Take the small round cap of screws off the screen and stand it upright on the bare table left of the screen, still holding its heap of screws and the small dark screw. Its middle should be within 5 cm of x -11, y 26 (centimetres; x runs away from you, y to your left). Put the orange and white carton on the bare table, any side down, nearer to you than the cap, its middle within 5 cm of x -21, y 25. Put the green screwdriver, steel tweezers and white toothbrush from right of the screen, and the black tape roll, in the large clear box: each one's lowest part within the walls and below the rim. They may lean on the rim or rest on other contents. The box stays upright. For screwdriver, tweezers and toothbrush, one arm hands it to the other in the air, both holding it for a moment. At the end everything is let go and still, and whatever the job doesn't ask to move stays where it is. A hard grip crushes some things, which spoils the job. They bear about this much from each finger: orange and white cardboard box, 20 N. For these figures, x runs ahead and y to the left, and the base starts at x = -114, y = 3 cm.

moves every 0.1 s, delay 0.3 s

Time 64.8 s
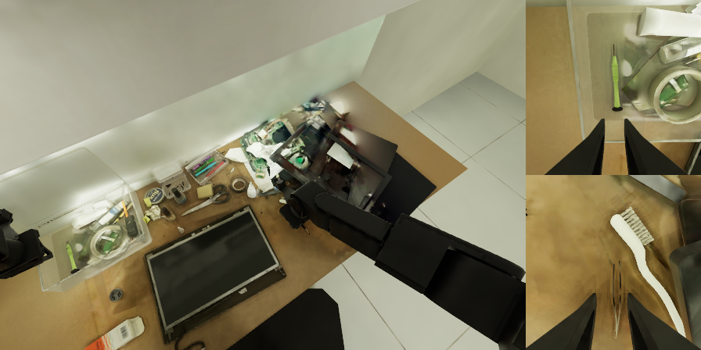C560 R528677311496600506579499561031e589601265 L371655277492599512584500555019e381566207

R501500504
R501500504
R502500504
R501500504
R501500502
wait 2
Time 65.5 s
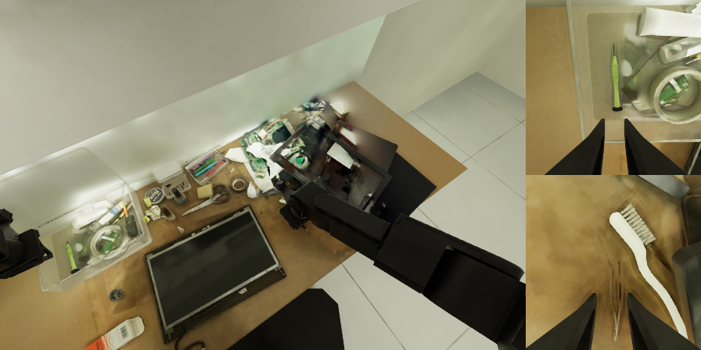C560 R528678311496600506579499561031e589601265 L371655277492599512584500555019e381566207

hold
R500500500500499501494 L505499500501501499529
R500500500500499500494 L511499501501501498529
R502500501500500499488 L524498501502500496517
R501500500499500500488 L535497503504500495500
R501500500500500500489 L551496503506501492500
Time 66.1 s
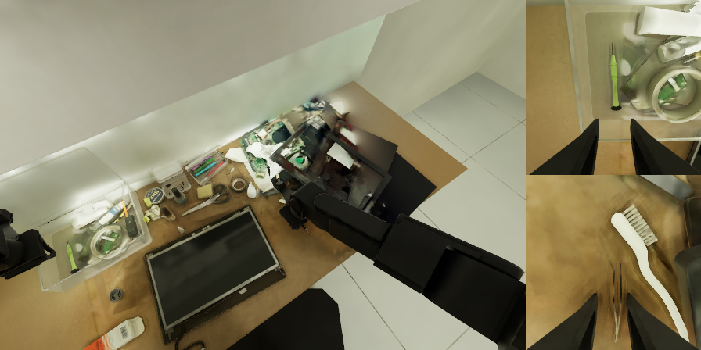C560 R528678311496600506579500562027e589601265 L372655277493599512584499554038e381566206

R501500501500500500492 L565498502506501489500
R501499500500500500494 L573497502507501487500
R501498501500500500495 L573495505508501487500
R500490501500500501495 L573494505508501488500
R501483501500501500495 L573494504508501488500e529533485
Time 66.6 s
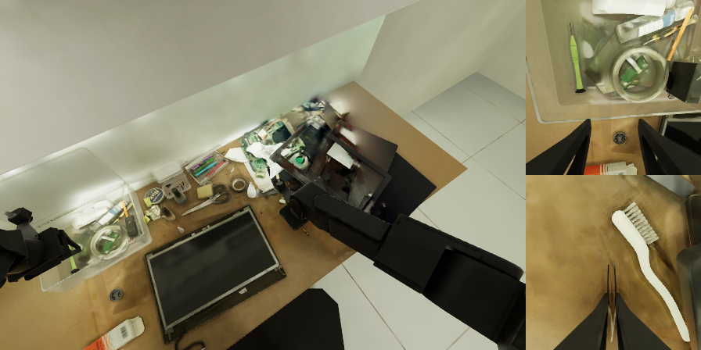C560 R528678311496600506579500562007e589601265 L393651279504598520583486553047e385571201

R493473501499501504504 L574493503508501488500e532534486
R492469501498501506500 L575494502507500487500
R487467503496503510500 L573492503507502488500
R480466502494503514500 L571491506508501488500
R471470502492504517500 L573490508508501488500
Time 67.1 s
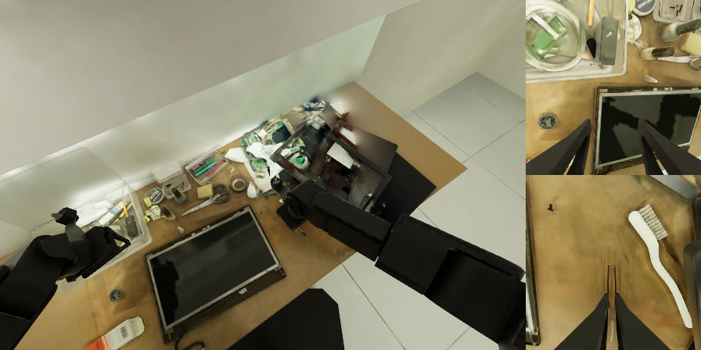C560 R525672308494600501579504562007e589601265 L422648281519593532579466551047e395582196

R462475500489505520500 L573490508508501488500
R458479499488505521500e486503504 L572487513509501488500e545532500
R453481496487505522500e483504504 L571486514509500488500e548531500
R465485500489504518500 L571488514508500487500
R469486504491505516500 L567490513508501489500
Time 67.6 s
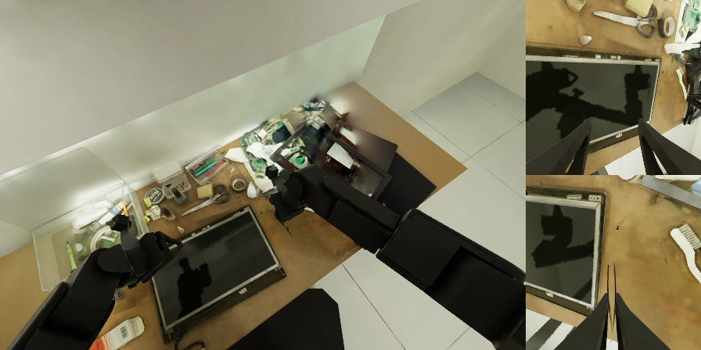C560 R511659305466593484576537553007e589601264 L454646281535585540573449545047e410594193

R474489503492505513500 L555496518507500492500
R478491499493503511500 L551503518505500492500
R489496500496502506500e497499504 L537510520504500495500
R497499503498502502500e502496506 L528514518502500498500
R503503500 L520514518
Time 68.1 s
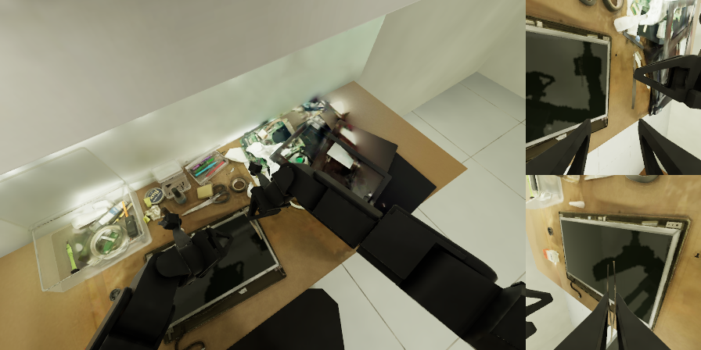C560 R493652302439574471563567539007e581604265 L484643285548572550563432538047e428604193

R503499505 L518510517
R503498506 L512505514
R503498505 L509501509
R503499503 L508497509
R503501501 L508496509
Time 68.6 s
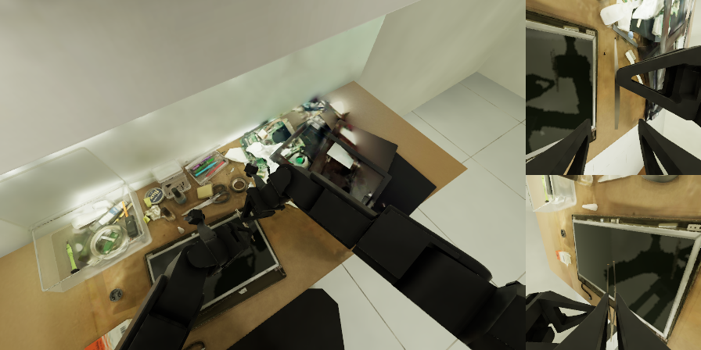C560 R490652301435570469560572536007e580604265 L493649289549571551562430537047e435608198

R503501501 L508496509
R502501501 L508496509
L506497507
L502499503
hold
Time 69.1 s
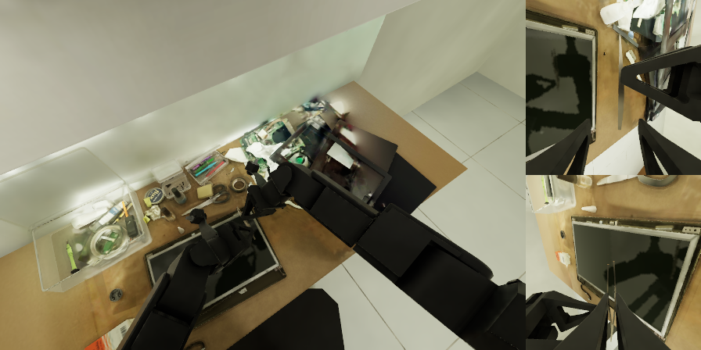C560 R491651302436570469560571536007e580603266 L494649290550570551561430537047e436609198

hold
L502502502500500500495
L503503503500500500495
L506506505500500499490
L508508506500500499490
L507509505499500500490
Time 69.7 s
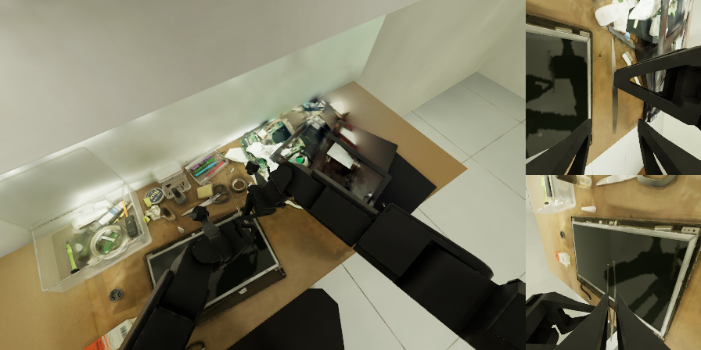C560 R491651302436570469561571536007e580603266 L495649292550570551561430536044e437610200

L507507504499501500490
L503504503500500500490
L501502501500500500490
L501500499500500500490
L500500500500500500490
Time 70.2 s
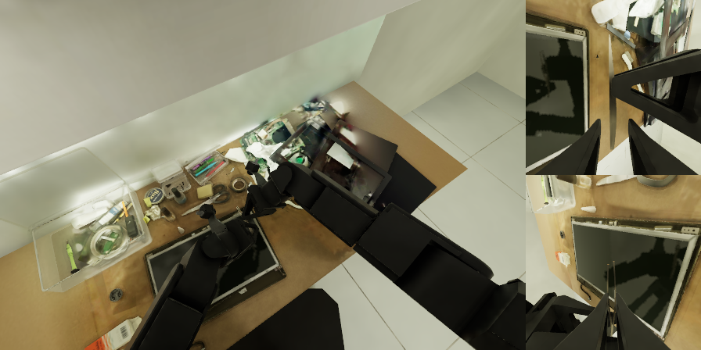C560 R491652302436570469561571536007e580603266 L498653295550570551561430536023e439611203

L500500499500500499493
L501500499500500499495
L500500499500500500495
L500499500500500500495
hold
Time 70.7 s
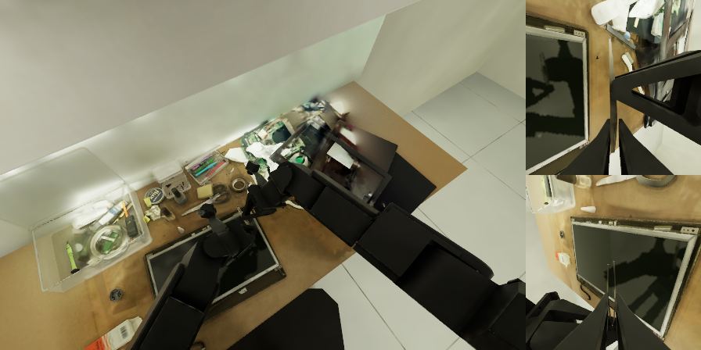C560 R491652302436570470561571536007e580603266 L498653295550570551561430536005e440611203

hold
R499500499500500500516
R500500499500500500516 L500500499500500500505
R499500499500500500511
hold
hold
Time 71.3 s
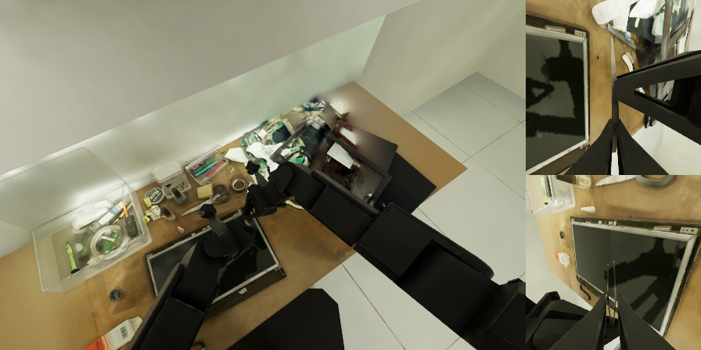C560 R491652302436570470561571536016e580603266 L498653295550570551561430536004e440611203

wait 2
R502497500 L498501499
R505494501 L497501500
R512492505503498499500 L486500500498500502500
R519490508505498497500 L477500500497500504500
R526490512509495494500 L461498502497500506500
R528490514513492492500e526481518 L443498505497500509500
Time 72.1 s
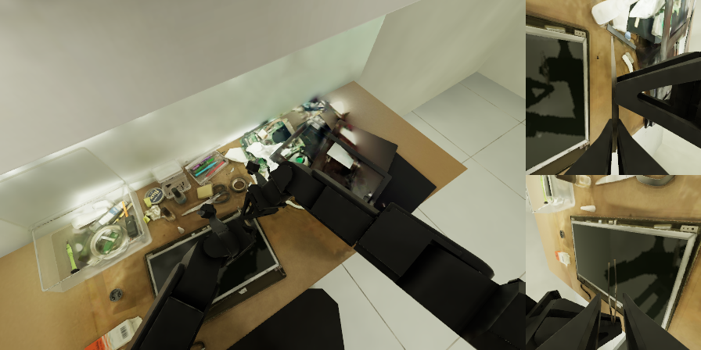C560 R492650302436571469561571536022e582602267 L498653294550571550561430537004e438610203

R528494513517490490500e526478520 L429497508497499512500
R531499512520487487500 L428494509496499512500
R528502507520486487500 L427491511496500512500
R526503506520486487500 L426491512496500512500
R527502507520486487500 L425492511496499512500e462480509
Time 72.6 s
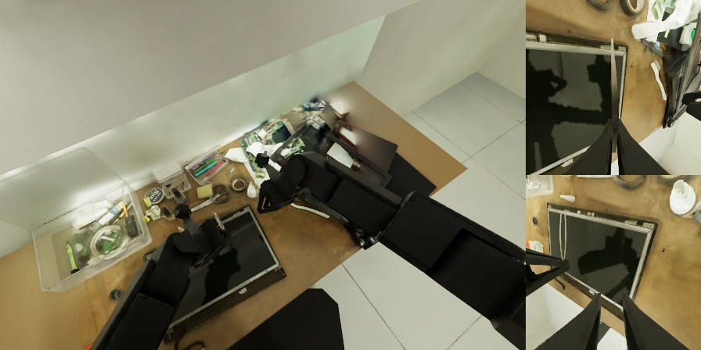C560 R504649307451584478564553556022e591597271 L478655292542580542568441544004e428607203

R528502508520487487500 L425493509496499512500e465479507
R527502508520487487500 L425495509496499512500
R526503506519486487500e515485507 L422496508494500513500
R523506507517487488500e511488507 L421495508494499513500
R522509509515489489500 L423495508495499513500
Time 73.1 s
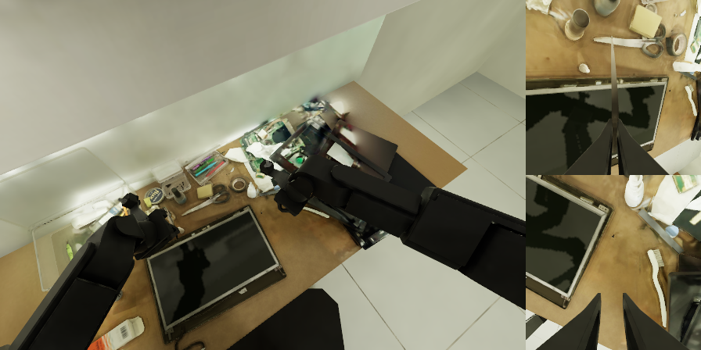C560 R518652311476597503555511583022e598591275 L446652293528590533577458549004e410598207

R516518509510493492500 L425497502494499512500
R513525510507495494500 L425498497494499512500
R510531514504498495500 L425500490494499512500e479475498
R505533513501500497500 L427502482493498511500e482477494
R497527511 L435510475494497510500
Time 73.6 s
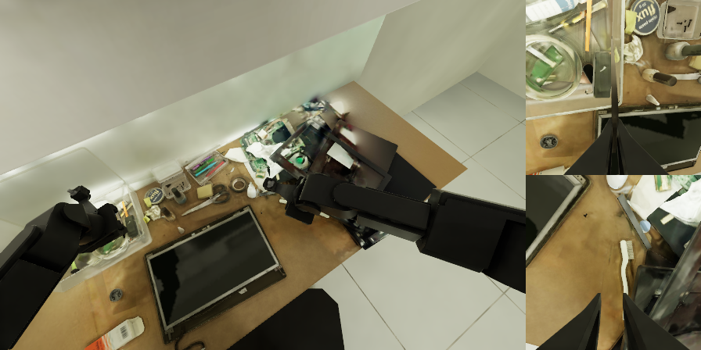C560 R526658314489596526536479591022e602587276 L413652293511597522583479552004e395586210

R494521508 L441516469493499509500
R497512504 L453521473494499507500
R500505502 L461523479495498506500
R498501501 L474527485496498504500
R497500501 L484531492498499502500
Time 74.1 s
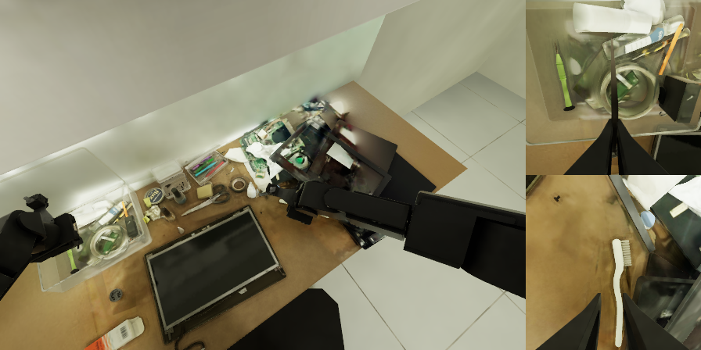C560 R528671318492596528535476591022e597589277 L386656286498599515585494553004e388578209

R497500501 L491530497
R496500500 L498528502
R497500500 L498522502
L497516501
L496510503
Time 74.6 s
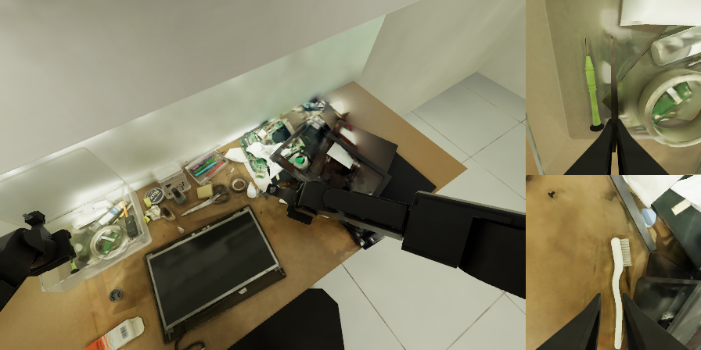C560 R529671319492596528535476591022e596589278 L377669281494599512584499554004e389580210

L498507504
L498503504
L499500504
L498499504
L498499504
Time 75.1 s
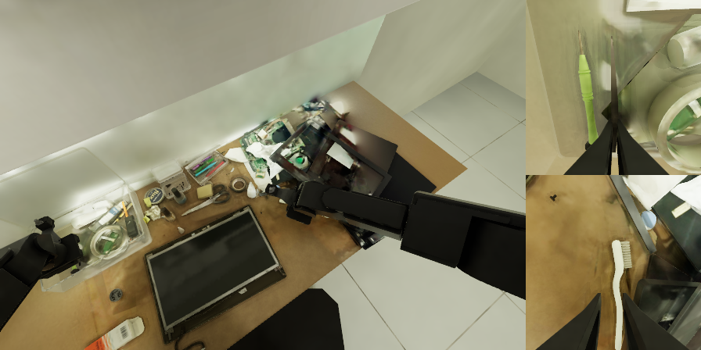C560 R528671319492596528535476591022e596589278 L377676280494599511584499555004e392583213

L498499504
L499499504
L499499504
L499499503
hold
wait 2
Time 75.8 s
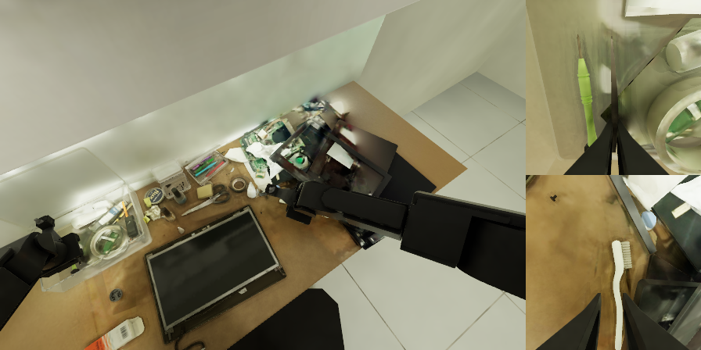C560 R528671319492596528535476591022e596589278 L376676281493599511584499555004e392583214

R500501501 L500500500500500500514
R500502503 L500499500500500500513
R500505505 L500491500500500500509
R500506506 L500483500
R501506506 L499466499
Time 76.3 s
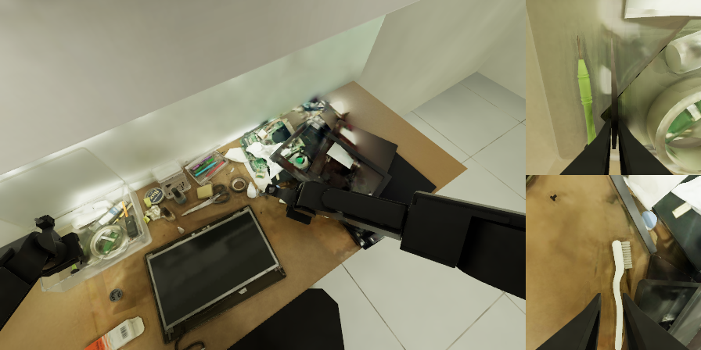C560 R528672319492596528535476591022e596590278 L376676281493599511584499554011e391583214

R501505505 L496451496
R502502504 L491449495
R501500503 L495454500
R500498502 L500474498
R500498503 L499490495
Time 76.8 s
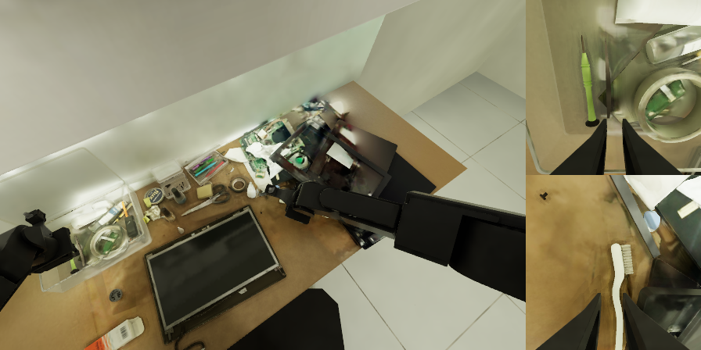C560 R528675320492596528535476591022e594590278 L377664281494599510583499555015e389579210

R500498503 L497498493
R500498503 L497499492
R500498503 L497499492
R500499502 L496498495
L497498499
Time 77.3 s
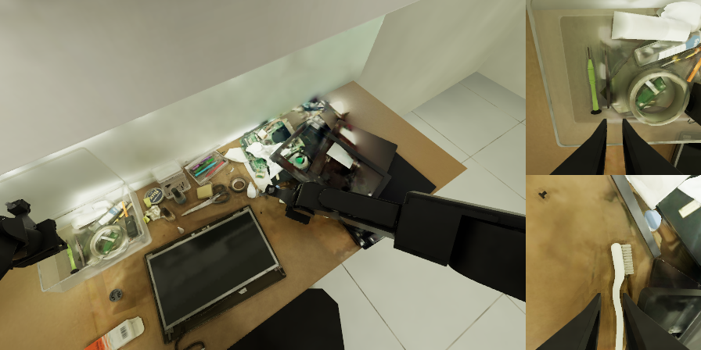C560 R528675320492596528535476591022e594590278 L378656282494599512584499554015e386574208

L498499500
hold
hold
R501500500
R502501500
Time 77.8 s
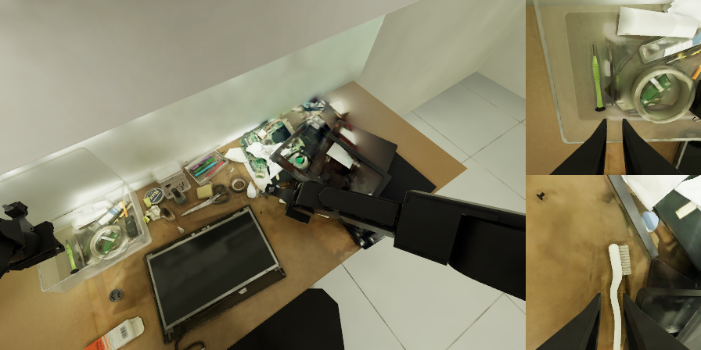C560 R528675321492596528535476591022e594590279 L377655281493599511584500554015e385573207

R504502499
R507504499
R508506499
R507509499
R507509500
R506509499
R503506499
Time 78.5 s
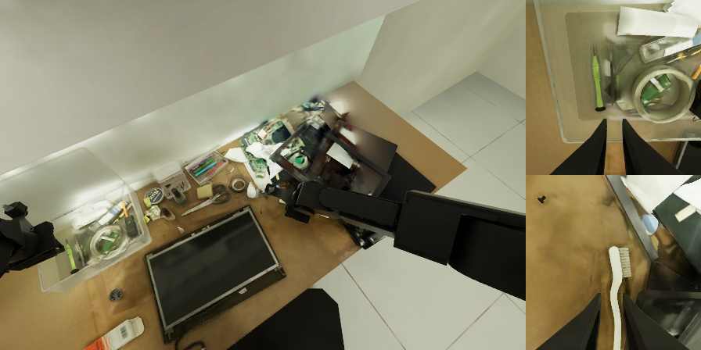C560 R528675321491595529535476591022e594590279 L377655281493599511584500554015e385573207

R503505499
R503504499
R503503499
R503503498
R503503498
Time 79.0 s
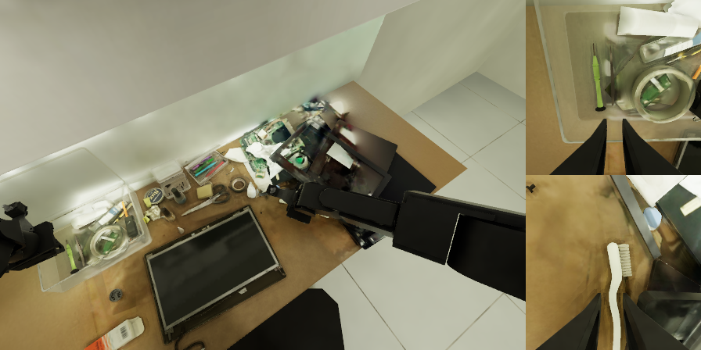C560 R529677321492595529534476591022e593590279 L377655281493599511584500554015e385573207

R503503498
R502503499
R503502500
R503501500
R503501500
R502501500
hold
R501500501500500499493 L504499500500500500533
R501500501500499499493 L508499500500500499533
R500500499500500500489 L521498501502500497520
R498499498500499501491 L531497501504499495500
R496498498500499501493 L549496502506500492500
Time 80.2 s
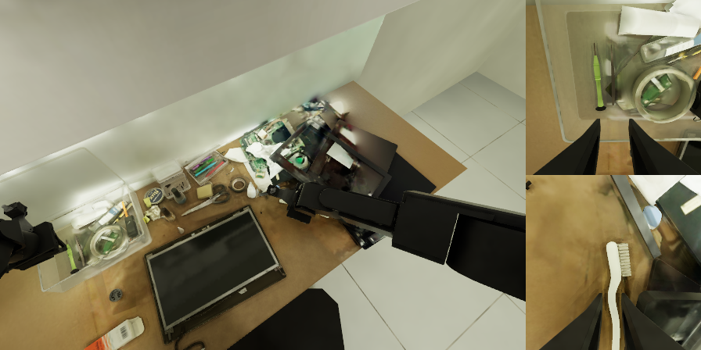C560 R529677321493596529534475591017e593590279 L377655281493599511584500555036e386574207

R496496498500499501495 L563498501507499490500
R496493496500499501495 L574497502508499488500
R495490494 L575494503509499488500
R494481493499500501491 L575492504510500488500
R496475492498501502491 L575493502510500488500e536531482
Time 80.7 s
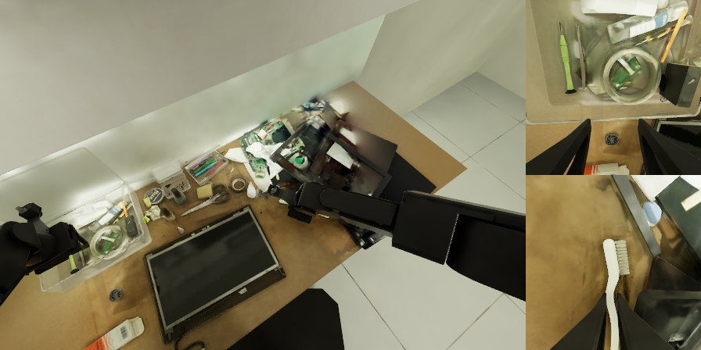C560 R530677321493596529534475591010e593590279 L393653281501599517582490556047e390577202

R489471491495503506491 L574493501509499488500e540532484
R484469492493506508491 L576493501508498487500
R476472493489508512491 L574491502509499488500
R472476492485510515491 L573490502509499489500
R470481494484511515491 L573491500508499488500
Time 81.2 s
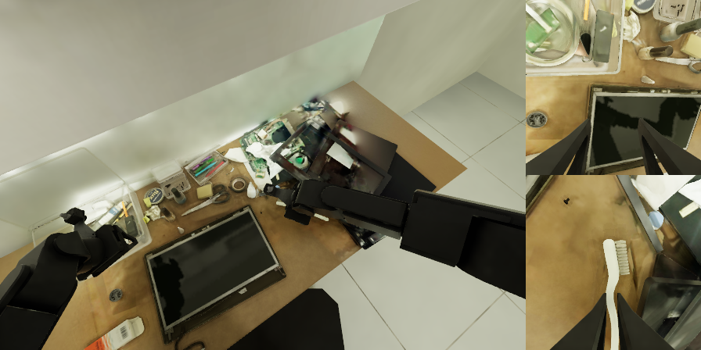C560 R526669316492597522537482591010e596589278 L426649282517593532577467555047e404590194

R464484492483512516491 L575490501508499487500
R460487488482512516491 L572490500508498488500
R463492484480512516491 L574490500508499488500
R468494485480513515491e482519484 L570492501507499489500
R468493487480513515491e481520483 L566493503506499489500e552513493
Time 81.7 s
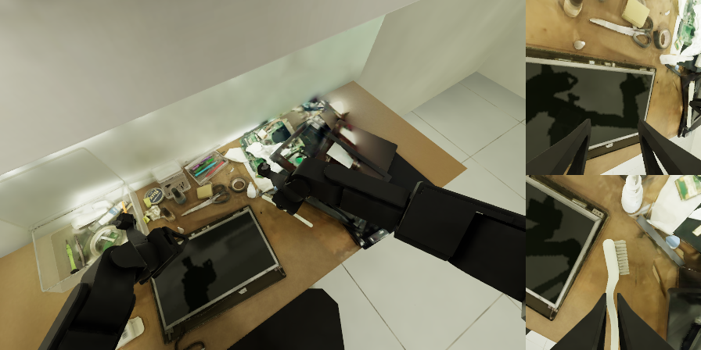C560 R511657312467594495555523580010e593592277 L461645284532582547567446550047e425601190

R466492486481512515491 L556500507505499491500e547512498
R470493488483511513491 L550507508503499492500
R477494491486509511491 L536515510501500496500
R482496492489507508491 L528515515
R489498494493504505491 L521511519
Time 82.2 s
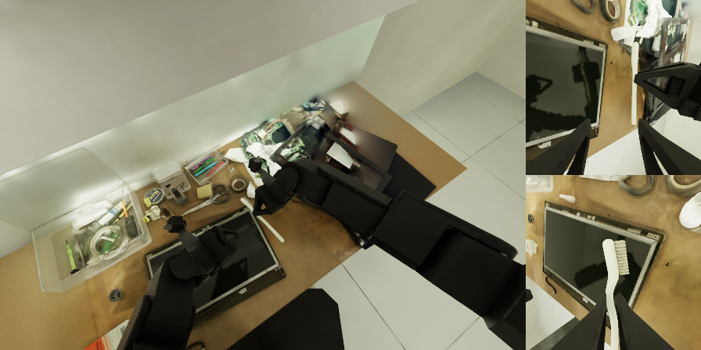C560 R497653306444580476559558557010e586598272 L487643286541571556558432544047e444607187

R494499496497502503491 L517507521502500498500
R497500497 L512502516
R497500497 L509499511
R497500496 L508494510
R496500497 L508493511502499498500
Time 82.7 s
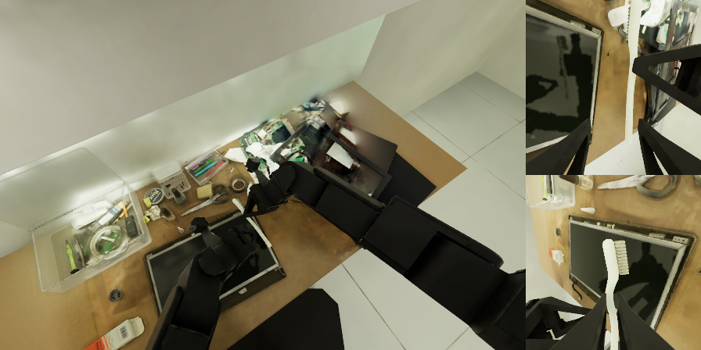C560 R492651304436572472557568545010e583601269 L495651288542571556558431544047e450609191

R497500497 L508493511502499498500
R497499498 L506495509e500503507
R498499500 L502498504e497501505
hold
L498501500
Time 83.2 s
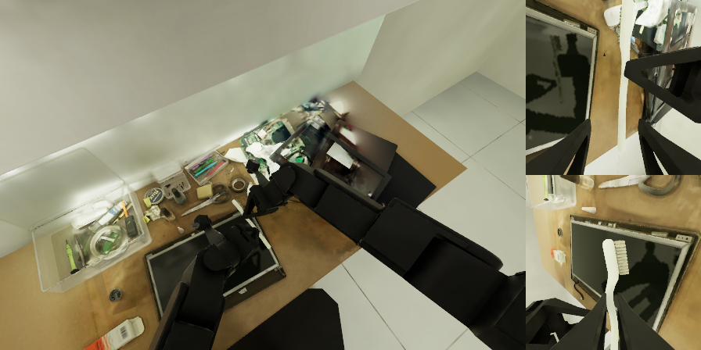C560 R492652303435571471557570544010e583601269 L497650291543570557556430544047e451610192

L498501500
hold
hold
L501502502501500500495
L502504503501501500495
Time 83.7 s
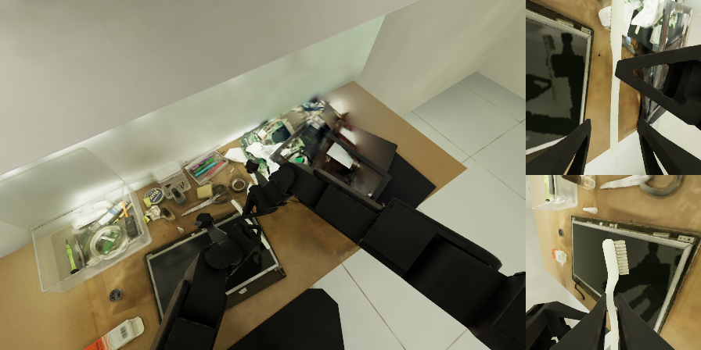C560 R491651303435570471557570544010e583601269 L498650291544569557555429544047e451610193

L505508506500501500490
L507509509500500500490
L508509508500500500490
L508508506500501499490e497503511
L508504503500501499490e497502508
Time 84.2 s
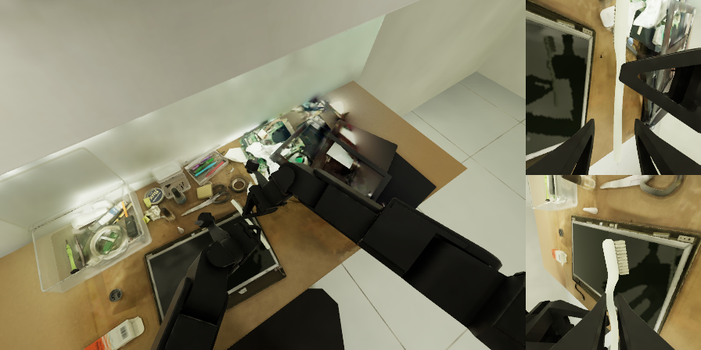C560 R491651303435570471557570544010e583601269 L498652293543570557556430544037e451611195

L504501502500501500490
L499500500500500500490
L499501499500500500490
L499501499500500501493
L499500499500500500495
